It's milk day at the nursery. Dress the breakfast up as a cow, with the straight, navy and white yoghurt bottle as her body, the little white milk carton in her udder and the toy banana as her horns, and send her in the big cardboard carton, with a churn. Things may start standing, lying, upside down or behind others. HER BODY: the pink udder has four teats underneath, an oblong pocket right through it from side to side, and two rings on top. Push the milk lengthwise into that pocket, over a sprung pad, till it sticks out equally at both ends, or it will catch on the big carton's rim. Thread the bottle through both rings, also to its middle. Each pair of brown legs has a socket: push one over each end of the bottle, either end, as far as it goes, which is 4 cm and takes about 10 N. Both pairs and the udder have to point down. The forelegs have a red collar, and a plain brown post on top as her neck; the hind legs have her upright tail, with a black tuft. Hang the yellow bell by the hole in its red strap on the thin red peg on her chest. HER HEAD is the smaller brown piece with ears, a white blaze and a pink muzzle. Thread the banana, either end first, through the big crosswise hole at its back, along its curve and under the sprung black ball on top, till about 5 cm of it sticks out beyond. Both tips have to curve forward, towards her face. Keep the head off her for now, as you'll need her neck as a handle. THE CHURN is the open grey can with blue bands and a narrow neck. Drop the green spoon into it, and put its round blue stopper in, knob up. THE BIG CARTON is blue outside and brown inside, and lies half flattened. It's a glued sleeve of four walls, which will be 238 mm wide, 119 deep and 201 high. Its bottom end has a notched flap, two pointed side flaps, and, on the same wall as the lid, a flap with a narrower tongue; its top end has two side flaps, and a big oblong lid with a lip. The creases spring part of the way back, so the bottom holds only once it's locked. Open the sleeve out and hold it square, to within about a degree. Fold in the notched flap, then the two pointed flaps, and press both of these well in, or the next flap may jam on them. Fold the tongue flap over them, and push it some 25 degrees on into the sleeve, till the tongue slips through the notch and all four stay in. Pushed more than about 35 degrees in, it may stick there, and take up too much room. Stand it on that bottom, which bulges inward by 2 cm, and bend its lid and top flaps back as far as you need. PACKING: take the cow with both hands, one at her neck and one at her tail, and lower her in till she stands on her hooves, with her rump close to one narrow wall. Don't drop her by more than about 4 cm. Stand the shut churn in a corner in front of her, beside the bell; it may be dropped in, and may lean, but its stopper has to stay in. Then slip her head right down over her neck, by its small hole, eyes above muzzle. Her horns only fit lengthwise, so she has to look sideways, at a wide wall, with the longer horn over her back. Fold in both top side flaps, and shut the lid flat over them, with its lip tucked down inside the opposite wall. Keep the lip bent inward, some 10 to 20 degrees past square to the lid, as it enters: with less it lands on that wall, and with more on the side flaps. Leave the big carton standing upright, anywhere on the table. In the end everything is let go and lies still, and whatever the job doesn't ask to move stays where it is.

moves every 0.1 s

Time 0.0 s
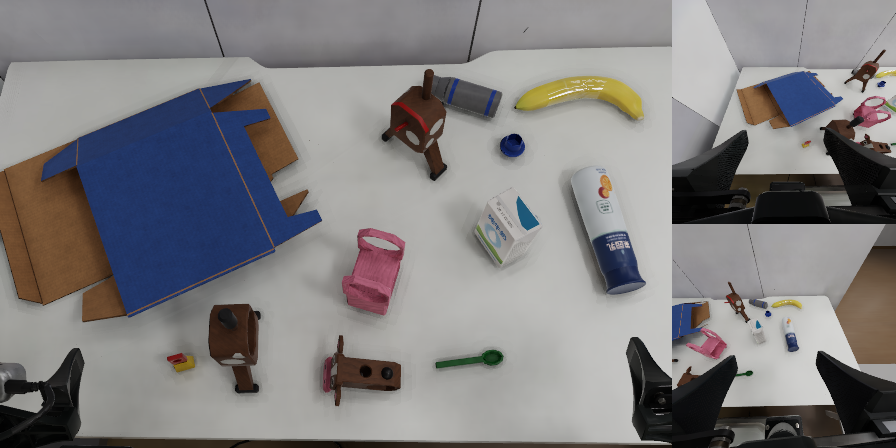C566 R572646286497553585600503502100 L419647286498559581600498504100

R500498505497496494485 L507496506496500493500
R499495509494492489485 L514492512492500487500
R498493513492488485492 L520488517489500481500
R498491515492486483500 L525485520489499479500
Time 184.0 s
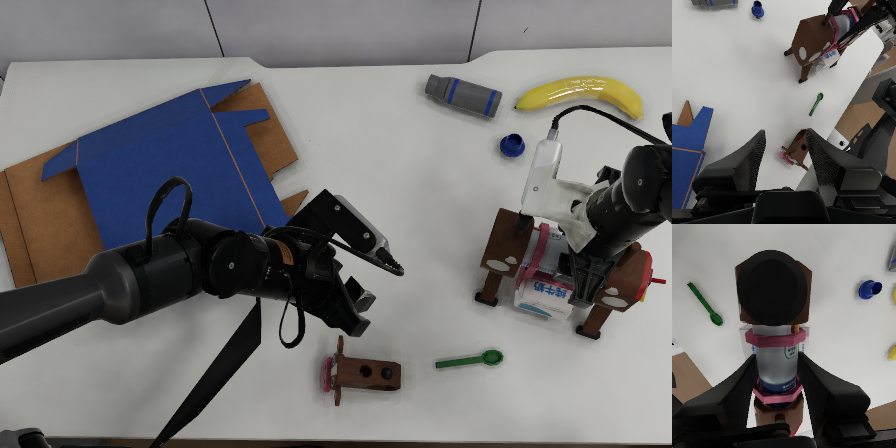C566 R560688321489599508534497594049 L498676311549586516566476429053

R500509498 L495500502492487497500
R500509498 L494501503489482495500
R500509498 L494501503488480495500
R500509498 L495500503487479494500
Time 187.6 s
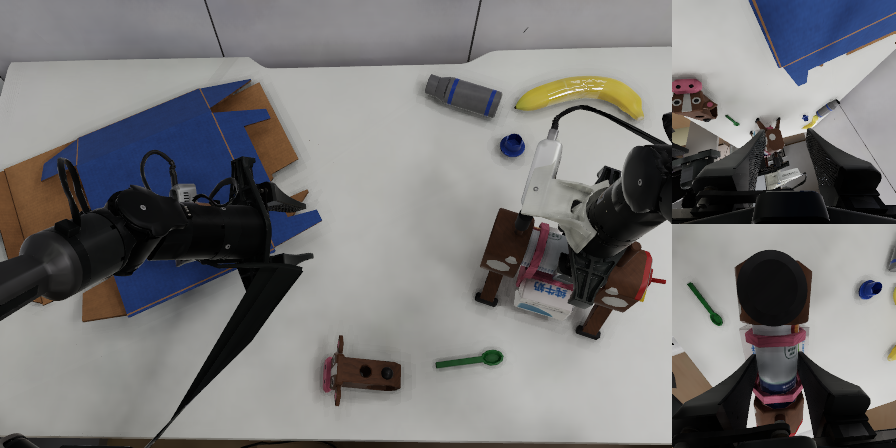C566 R560688321489599508535497594049 L479678327562574526483480597053

R500509498 L493499502487481491500
R500509497 L493499503487481491500
R500509498 L493500504487481491500
R500509498 L492504507486481493500
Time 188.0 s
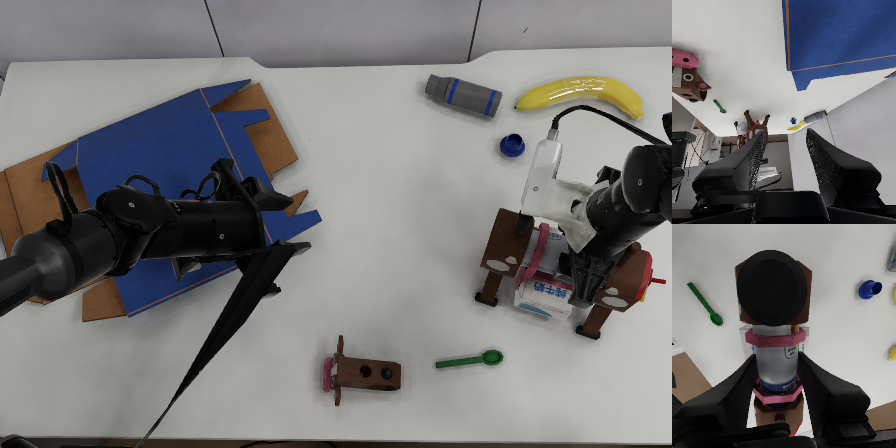C566 R560688321489599508535497594049 L477678328563572530462495592053

R500509498 L492509510485482495500
R500508498 L494518514487489501500
R500509497 L497523516491497507500
R500509498 L498523515494502509500
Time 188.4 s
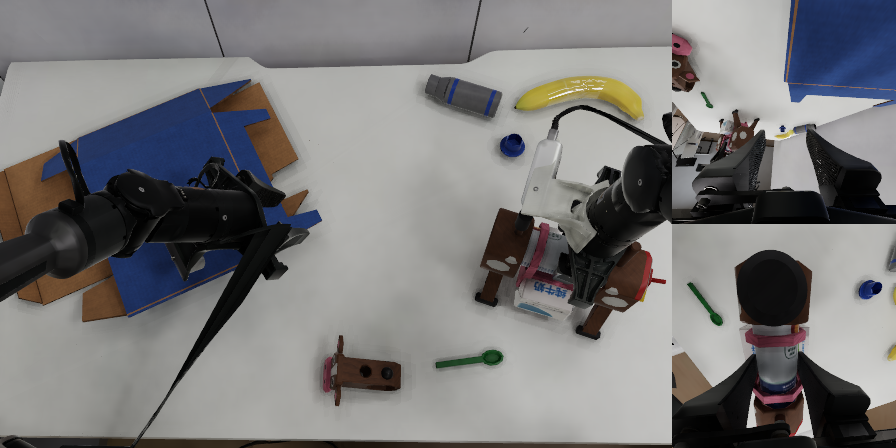C566 R560688321489599508535497594049 L475683333558577528450506587053

R500509498 L498519511496504508500
R500509498 L499516508497504507500
R500509498 L500514506497504506500
R500509498 L501512504497505506500
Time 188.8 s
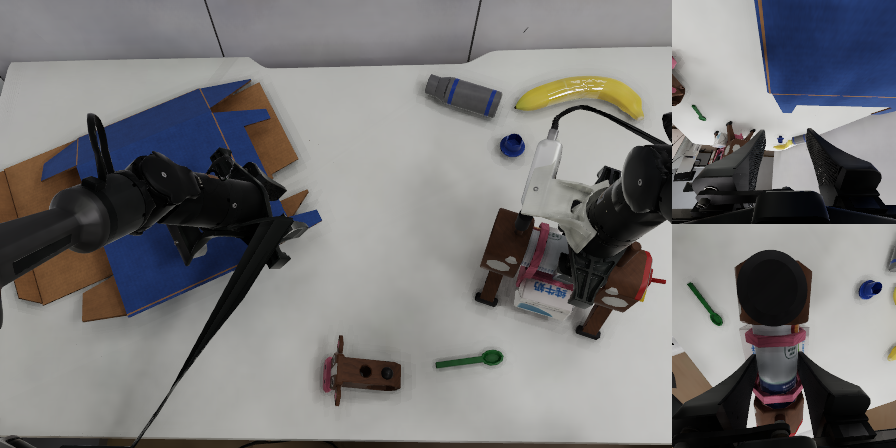C566 R560688321489599508535497594049 L474688337552582525452504588053

R500508498 L501511502497505505500
R500509498 L501510501497505504500
R500509498 L501510500497504504500
R500509498 L501510501497504504500
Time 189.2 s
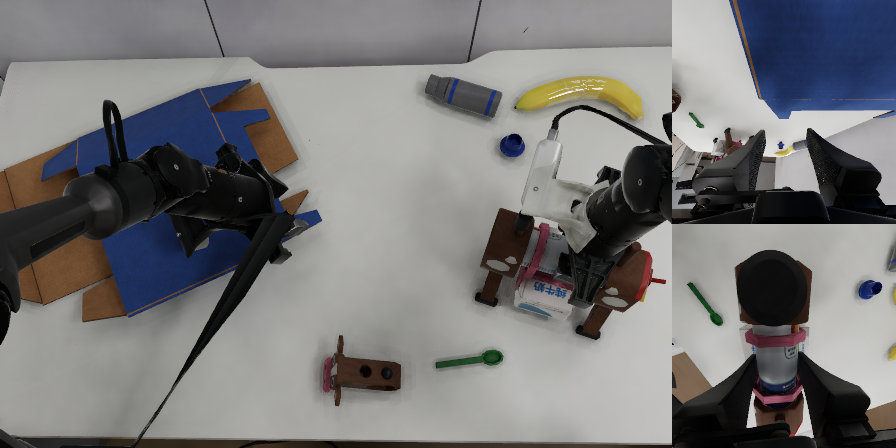C566 R560688321489599508535497594049 L474690338550584522454503589053

R500509498 L501508500498504504500
R500509498 L501505498498503503500
R500509498 L502503496498503501500
R500508498 L503502495498502501500
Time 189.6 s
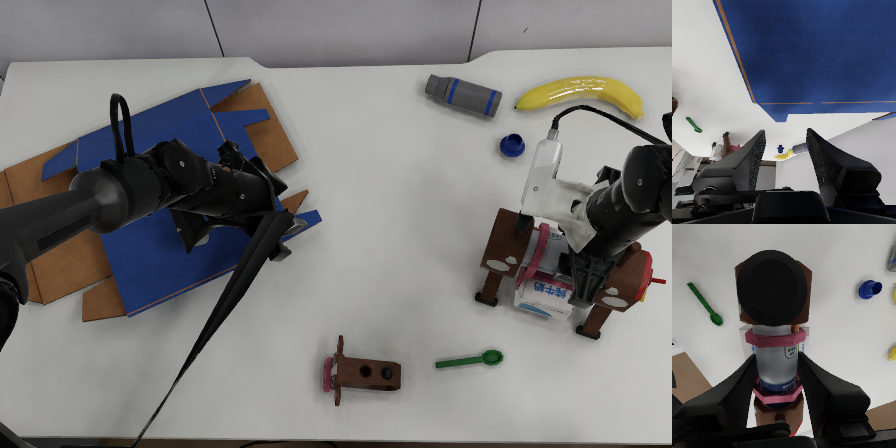C566 R560688321489599508535497594049 L473692340547585521455502589053

R500509498 L503502495498503500500
R500509498 L503502495
R500509498 L503502495
R500508498 L503502496
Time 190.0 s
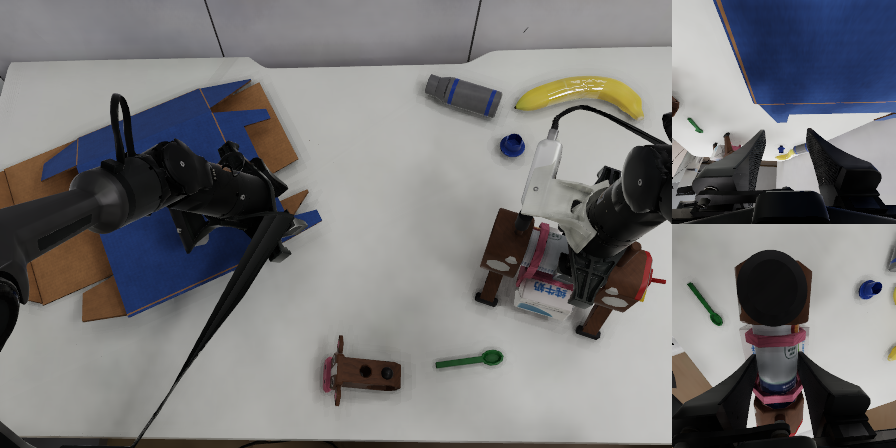C566 R560688321489599508535497594049 L473692339547586521456503590053

R500509498 L503502496
R500509498 L503501496
R500509498 L503501496
R500509497 L502501496
R500509498 L503501496
R500509498 L503501496
R500509497 L502501496
R500505498498501500490 L505505497
R501502498499499500490 L508509499
R501502498498499500516 L510512500
R500503498498500500516 L512513501
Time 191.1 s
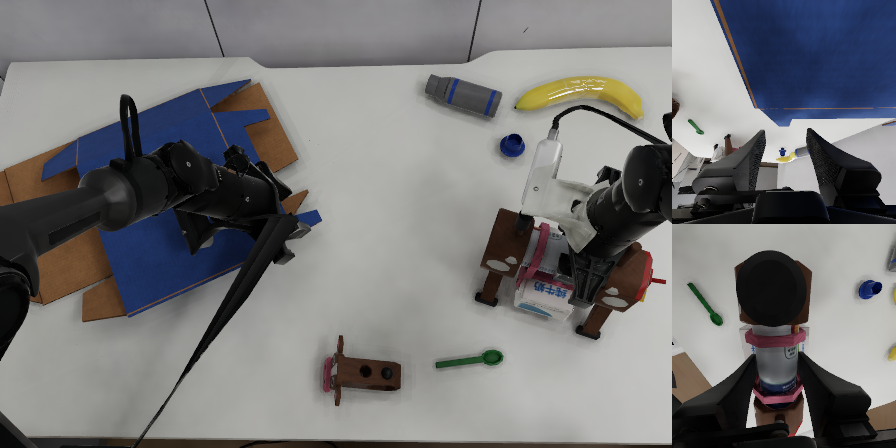C566 R560688321488599508535497594056 L475695339548586518457505590053

R502492497498500500514 L512512501
R503481495 L511511503
R503473493 L510510503
R503470490497499500500 L509509502
